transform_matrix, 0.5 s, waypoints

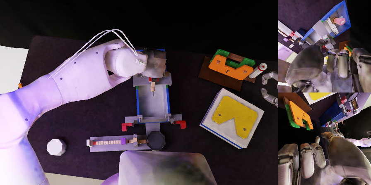R 463 -332 280, 28 55 -79, -96 12 -26, 12, tips -53 -84 193, -46 -100 192, -28 -77 100, -9 -79 93, 10 -87 83. L 504 25 229, 34 4 -94, 28 -96 6, 25, tips -48 79 196, -48 113 196, -23 75 103, -3 77 97, 16 85 87. Camera 180 48 1045, 29 2 -96, 8 -100 0
right matrix: 0.047 -0.958 0.283 0.463 -0.826 0.122 0.550 -0.332 -0.561 -0.260 -0.786 0.280; gripper: 0.012; thumb: -0.053 -0.084 0.193; index: -0.046 -0.100 0.192; middle: -0.028 -0.077 0.100; ring: -0.009 -0.079 0.093; little: 0.010 -0.087 0.083
left matrix: 0.898 0.283 0.337 0.504 0.286 -0.957 0.040 0.025 0.334 0.061 -0.941 0.229; gripper: 0.025; thumb: -0.048 0.079 0.196; index: -0.048 0.113 0.196; middle: -0.023 0.075 0.103; ring: -0.003 0.077 0.097; little: 0.016 0.085 0.087

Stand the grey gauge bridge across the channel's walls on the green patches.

right matrix: 0.043 -0.958 0.284 0.463 -0.827 0.126 0.549 -0.333 -0.561 -0.258 -0.786 0.280; gripper: 0.014; thumb: -0.053 -0.085 0.192
left matrix: 0.898 0.279 0.339 0.505 0.283 -0.958 0.038 0.025 0.336 0.062 -0.940 0.216; gripper: 0.012
